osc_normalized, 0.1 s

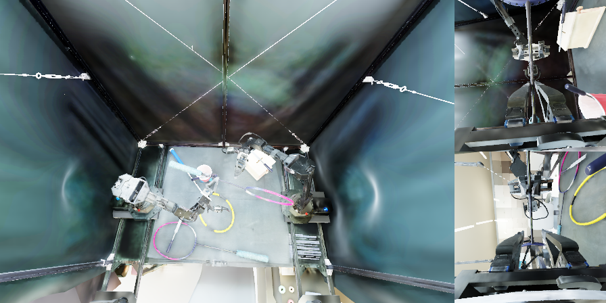R 103 -75 283, -90 42 -6, 7 0 -100, 38. L 80 25 285, 80 -59 8, 12 2 -99, 6. Camera -234 -14 1242, 45 -1 -89, 2 -100 2

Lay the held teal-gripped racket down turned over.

[-0.051, 0.021, 0.000, 0.009, -0.006, 0.012, -0.32, 0.000, 0.000, 0.000, 0.000, 0.000, 0.000, 1.00]
